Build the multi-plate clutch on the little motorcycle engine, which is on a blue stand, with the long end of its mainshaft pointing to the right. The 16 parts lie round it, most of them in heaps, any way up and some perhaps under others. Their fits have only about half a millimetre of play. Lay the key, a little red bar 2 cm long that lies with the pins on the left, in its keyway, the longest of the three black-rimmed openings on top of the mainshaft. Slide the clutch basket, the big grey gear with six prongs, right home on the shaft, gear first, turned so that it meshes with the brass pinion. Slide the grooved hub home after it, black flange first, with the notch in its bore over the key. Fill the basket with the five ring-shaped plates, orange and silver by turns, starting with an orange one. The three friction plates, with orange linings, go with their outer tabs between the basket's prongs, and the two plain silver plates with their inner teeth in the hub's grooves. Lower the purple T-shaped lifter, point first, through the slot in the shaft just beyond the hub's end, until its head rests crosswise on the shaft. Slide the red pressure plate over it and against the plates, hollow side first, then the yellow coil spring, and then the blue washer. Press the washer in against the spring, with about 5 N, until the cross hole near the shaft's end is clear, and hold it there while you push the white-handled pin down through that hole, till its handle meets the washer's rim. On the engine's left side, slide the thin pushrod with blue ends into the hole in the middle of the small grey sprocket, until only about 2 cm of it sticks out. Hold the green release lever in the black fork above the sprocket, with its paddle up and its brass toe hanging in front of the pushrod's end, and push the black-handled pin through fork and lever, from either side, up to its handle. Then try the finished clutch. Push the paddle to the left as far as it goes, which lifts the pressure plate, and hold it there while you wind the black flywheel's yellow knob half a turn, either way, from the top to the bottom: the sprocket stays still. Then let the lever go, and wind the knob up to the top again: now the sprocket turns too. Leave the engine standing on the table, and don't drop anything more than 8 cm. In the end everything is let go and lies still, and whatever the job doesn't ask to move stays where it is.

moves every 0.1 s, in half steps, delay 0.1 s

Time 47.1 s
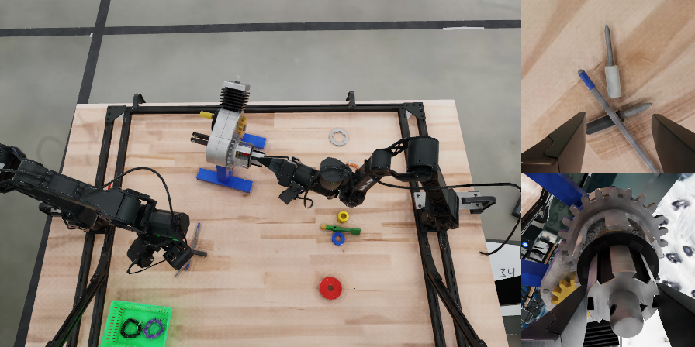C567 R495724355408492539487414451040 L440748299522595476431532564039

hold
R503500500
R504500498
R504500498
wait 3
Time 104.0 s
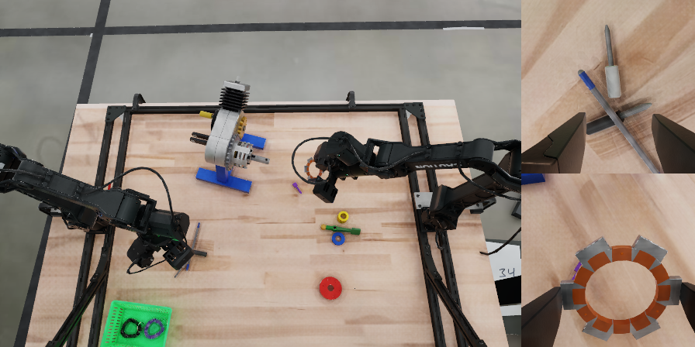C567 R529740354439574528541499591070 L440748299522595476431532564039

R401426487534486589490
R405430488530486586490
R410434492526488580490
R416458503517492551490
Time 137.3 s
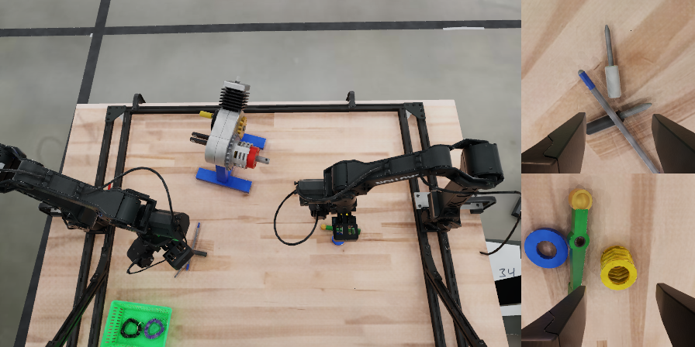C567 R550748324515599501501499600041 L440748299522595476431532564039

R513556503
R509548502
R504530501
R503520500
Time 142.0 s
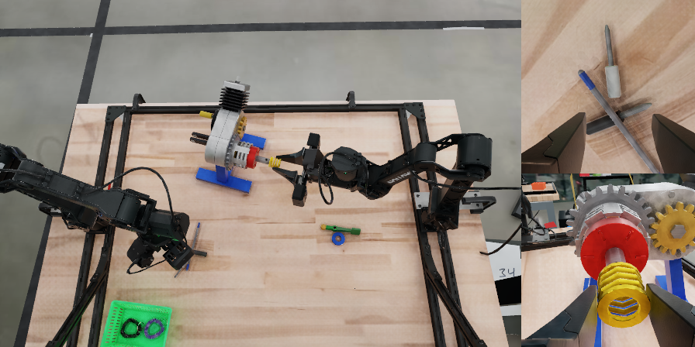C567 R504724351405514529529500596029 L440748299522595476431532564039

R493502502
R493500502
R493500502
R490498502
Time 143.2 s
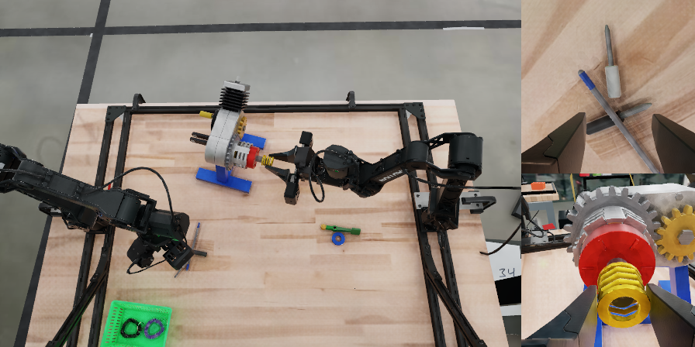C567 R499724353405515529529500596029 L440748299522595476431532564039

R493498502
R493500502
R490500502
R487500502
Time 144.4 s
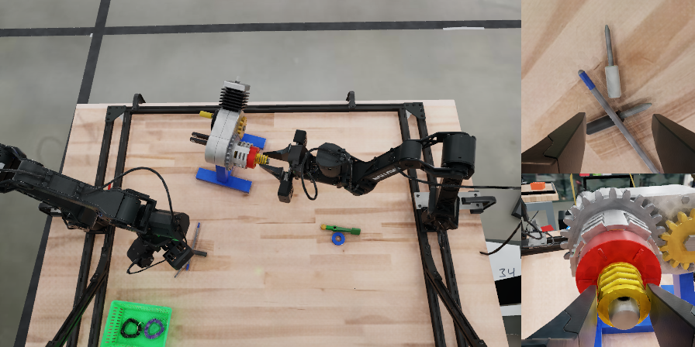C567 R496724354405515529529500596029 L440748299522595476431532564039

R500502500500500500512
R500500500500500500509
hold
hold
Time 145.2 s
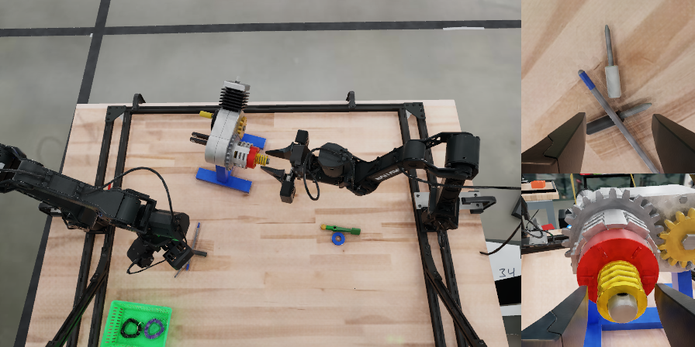C567 R498724353405516528528499596040 L440748299522595476431532564039

R578534445516480448500
R589548432521468432500
R593552427524462429500
R591548427525456430500
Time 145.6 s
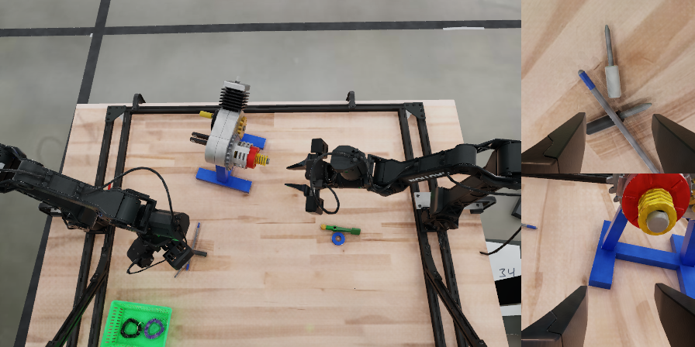C567 R514730342414548516508480598040 L440748299522595476431532564039

R586546426524454431500
R581546430524450431500
R578548430523448433500
R571546432522446434500
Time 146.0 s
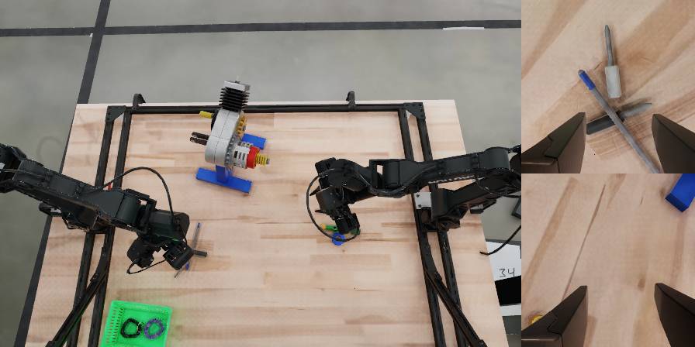C567 R532739327443582502463472589040 L440748299522595476431532564039

R567544434519446435500
R557538439515448439505
R551536443514450444505
R535526459509462458500
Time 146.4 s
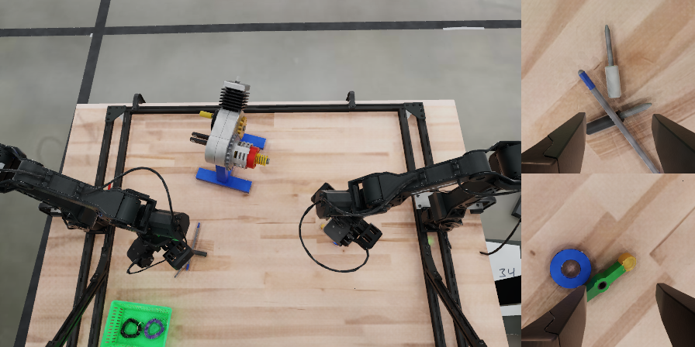C567 R544747314483599499425488565042 L440748299522595476431532564039

R525518471506474471500
R510510488503488487500
R501502496
hold
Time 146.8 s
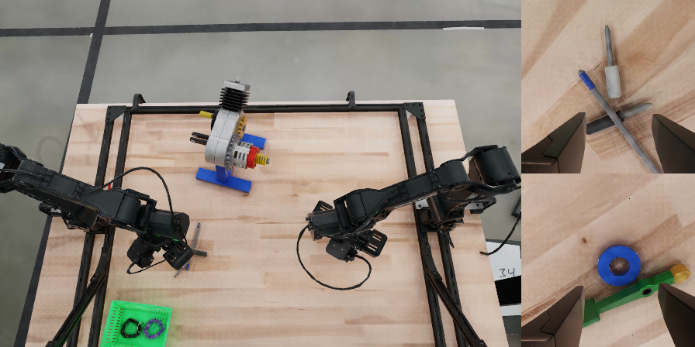C567 R549750309500600501414499552044 L440748299522595476431532564039

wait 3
L505498497500492513500
L507496495501486527500
L511496493503478542500
L512496492505476549500
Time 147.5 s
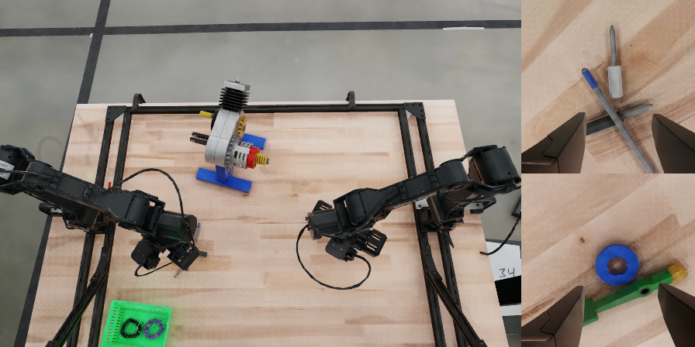C567 R548750309500600502414499552044 L441748298512597478423523560039

L510496495505478538500
L505496497504486527500
L504498498502494513500
L504500498
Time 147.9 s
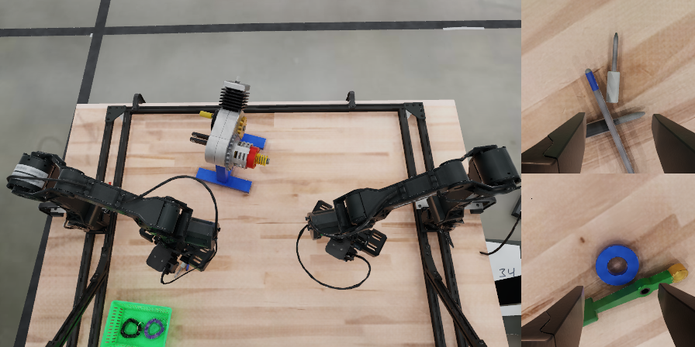C567 R548750309500600502414499552044 L443747297491598482413501550039

hold
hold
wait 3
L495506493520502496500
L490510484539506491500
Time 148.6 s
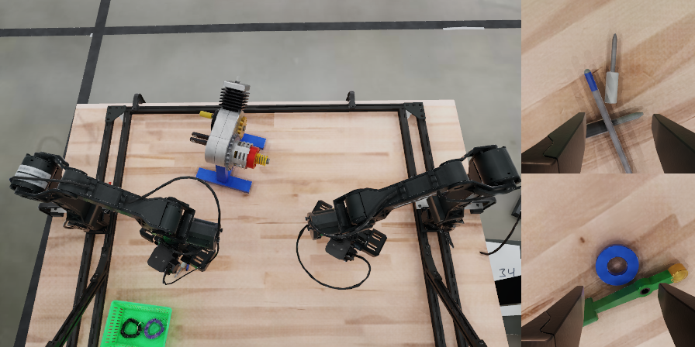C567 R548750309500600502414499552044 L443747296490598484413500550039

L488514474555510476500
L488518471561510462500
L491514474547508464500
L496508483529506469500
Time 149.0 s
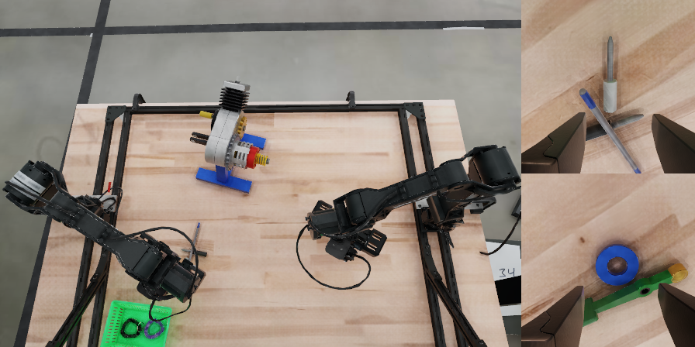C567 R548750309500600502414499552044 L440750292509598520416496555039

L498504493512502486500
L497502497
hold
hold
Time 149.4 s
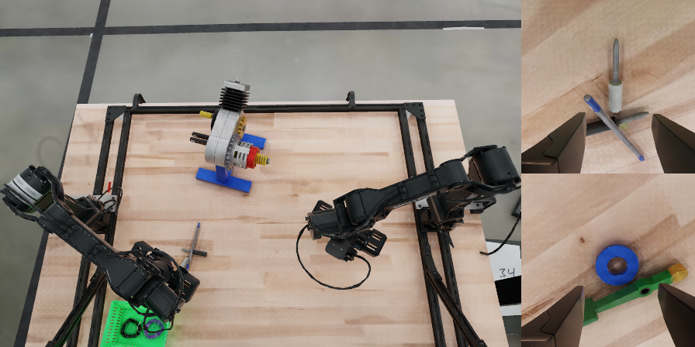C567 R548750309500600502414499552044 L440751290518594529417499556039

hold
hold
L500492497496482492500
L498484499496464486500
L498476499490438478500
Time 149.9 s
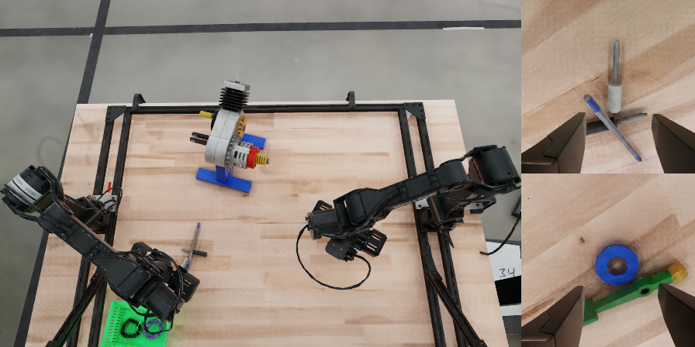C567 R548750309500600502414499552044 L439750290519594529413502550039

L499470502489422472500
L498472499486414467500
L498474499486414467500
L498480499484416466500
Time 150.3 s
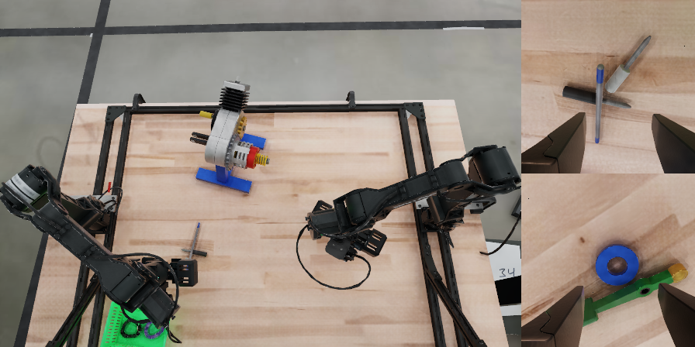C567 R548750309500600502414499552044 L439745290521592533403522499039

L498484499486418464500
L500490497486418461500
L500492497484418460500
L498496499483418462500
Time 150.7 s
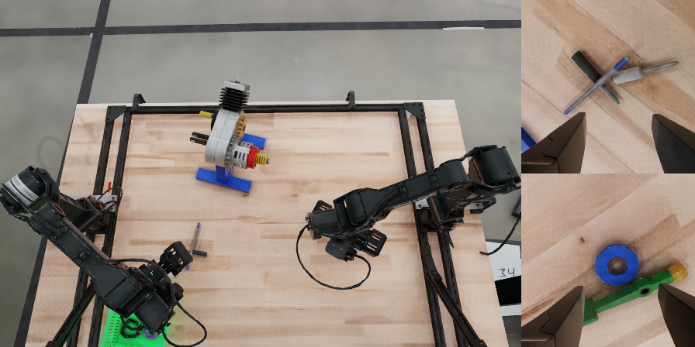C567 R548750309500600502414499552044 L439742289524589538428543445039

L498498499481418460500
L498506499482418459500
L500508497481420458500
L498514499481420458500
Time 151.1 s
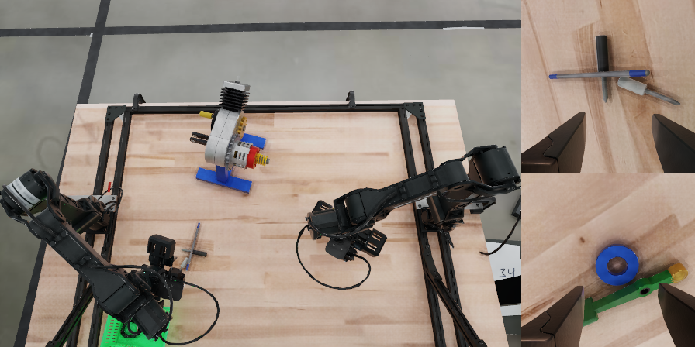C567 R548750309500600502414499552044 L439743288526587542484547413039

L498518499479422456500
L498524499479422453500
L498526499479422453500
L498530499478428455500
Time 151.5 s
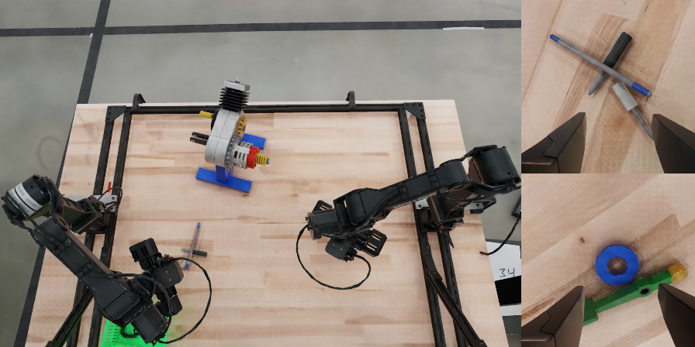C567 R548750309500600502414499552044 L439746288529584547545531416039

L500530497478432458500
L500524500485450469500
L500516500490466478500
L499508502496484489500
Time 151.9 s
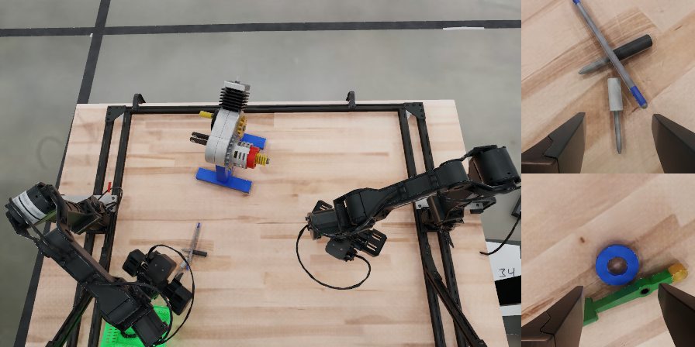C567 R548750309500600502414499552044 L439751288531582549581505441039

hold
hold
hold
hold
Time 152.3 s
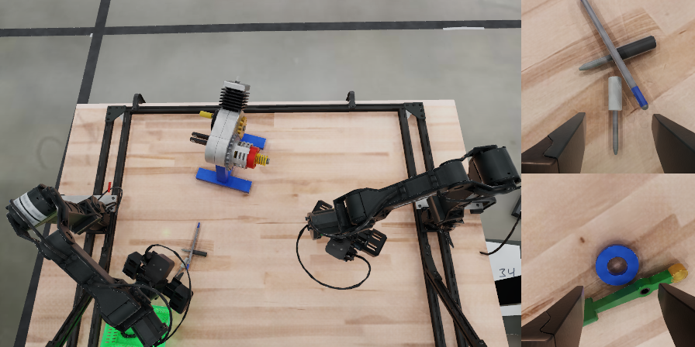C567 R548750309500600502414499552044 L439752288532581549583501445039

L502500507491496516500
L507496511481494531500
L510496516460494547500
L514494520445494553500
L516494521433500542500
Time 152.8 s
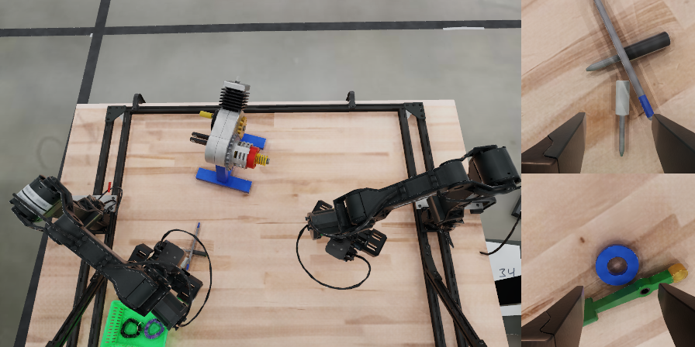C567 R548750309500600502414499552044 L441752291509594534584511447039

L514492517429504529500
L512494513444504513500
L511494509462502505500
L505496504482500500500
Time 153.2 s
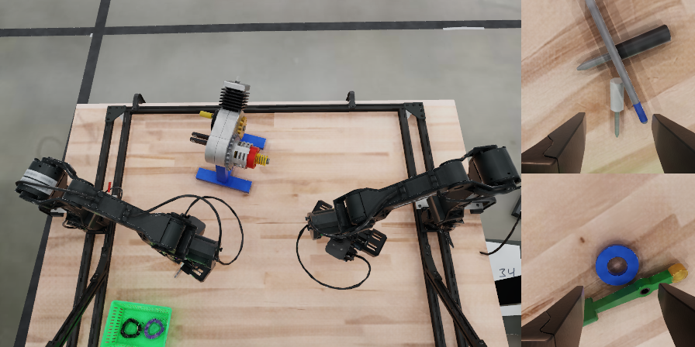C567 R548750309500600502414499552044 L444751294490599492582504443039

L503498500493500499500
hold
hold
hold
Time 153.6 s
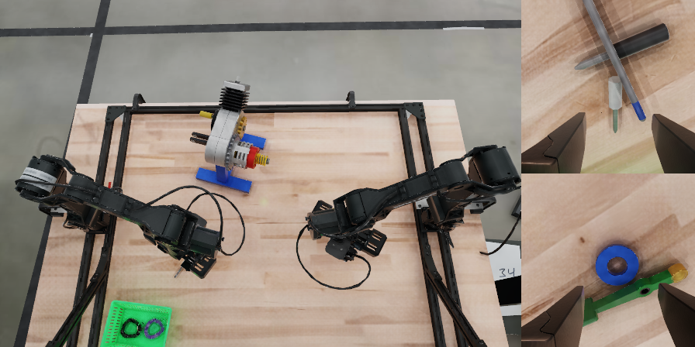C567 R548750309500600502414499552044 L444750294490599487582501443039

hold
L505498515501484498500
L511496530501468498500
L515494544503452500500
L517492548502446501500
L513494540500456500500
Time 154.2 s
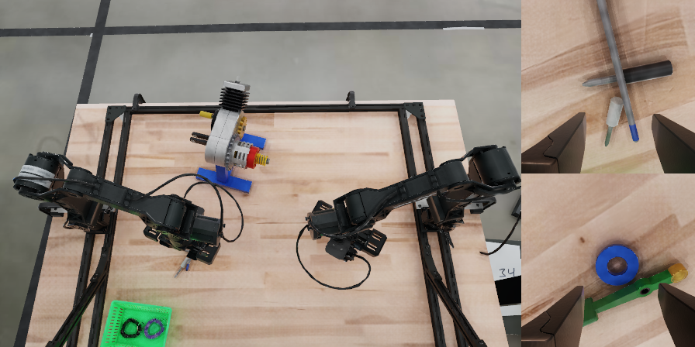C567 R548750309500600502414499552044 L446749301494599487593501464039

L511496528501468498500
L505498512500486500500
L502498504
hold
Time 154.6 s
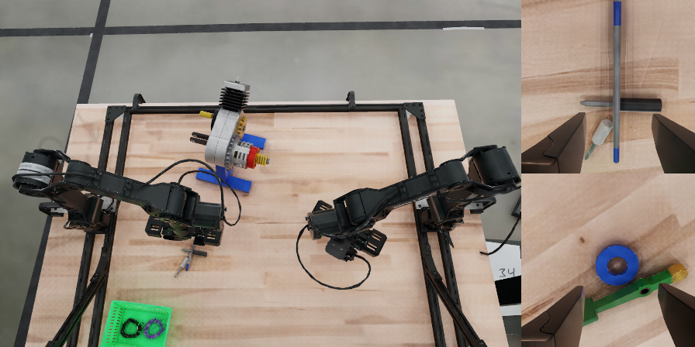C567 R548750309500600502414499552044 L448749306497599487599501483039

hold
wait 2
L495502485500514500500
L487504468500530500500
L484506455500546500500
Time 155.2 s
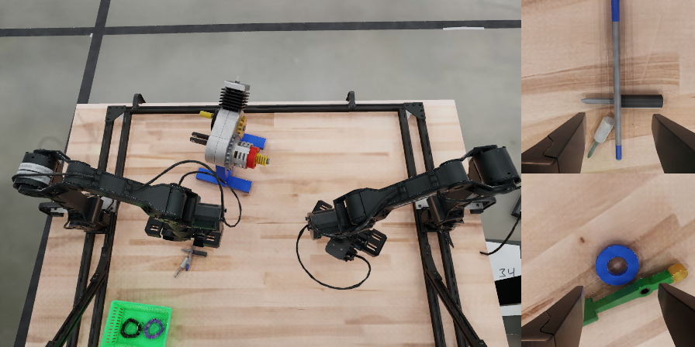C567 R548750309500600502414499552044 L448749304496599487597501477039

L480508449499554502500
L484508457499544502500
L489504470498530499500
L495502488500514500500
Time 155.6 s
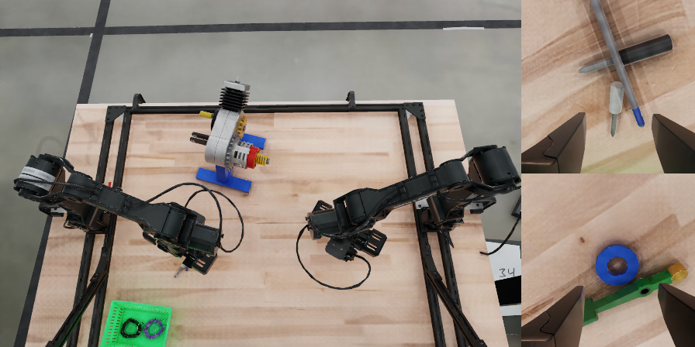C567 R548750309500600502414499552044 L444750295491599487585501448039

L498502496
hold
hold
hold
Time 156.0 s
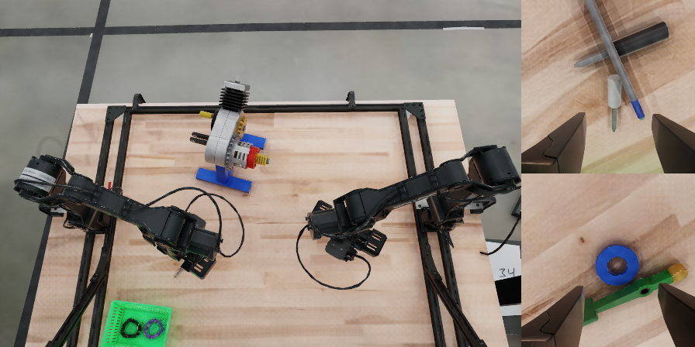C567 R548750309500600502414499552044 L444750294491599488583501444039

hold
L490492499518498500500
L480482496538498498500
L471486494560498485500
L467494493571500471500
L468516491566504456500
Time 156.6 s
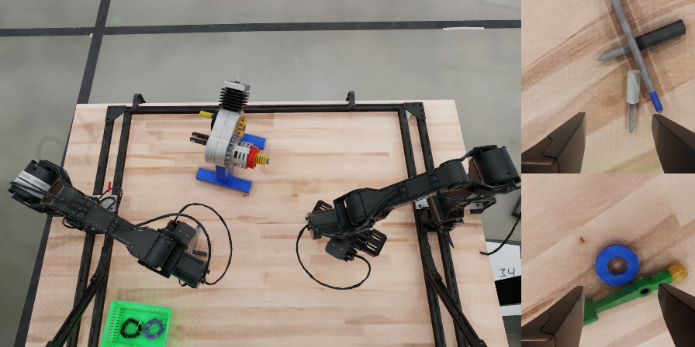C567 R548750309500600502414499552044 L439748293497598517583512446039

L471532491555506447500
L478536495536506457500
L487528494520508467500
L494516500509504487500
